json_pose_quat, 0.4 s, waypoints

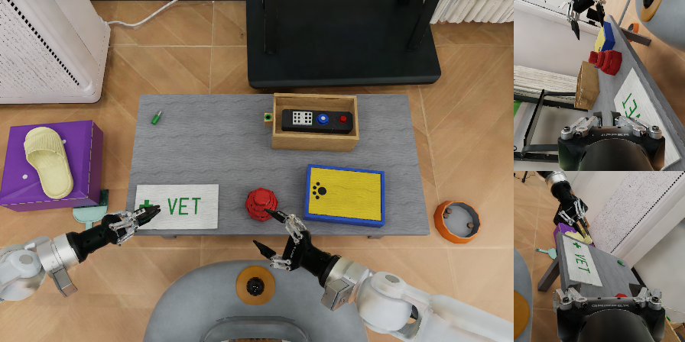R 314 -11 400, 56 76 -34, 75 -29 60, 79. L 362 234 361, 50 -83 -25, -35 7 -94, 15. Camera 155 -4 1198, 34 0 -94, -1 -100 0
{"right": {"position": [0.314, -0.011, 0.400], "rotation": [0.070, -0.564, -0.593, -0.570], "gripper": 0.079}, "left": {"position": [0.362, 0.234, 0.361], "rotation": [0.085, -0.309, 0.728, -0.607], "gripper": 0.015}}

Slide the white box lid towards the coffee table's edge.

{"right": {"position": [0.348, 0.039, 0.371], "rotation": [0.114, -0.642, -0.649, -0.392], "gripper": 0.080}, "left": {"position": [0.366, 0.384, 0.290], "rotation": [0.278, -0.303, 0.650, -0.639]}}
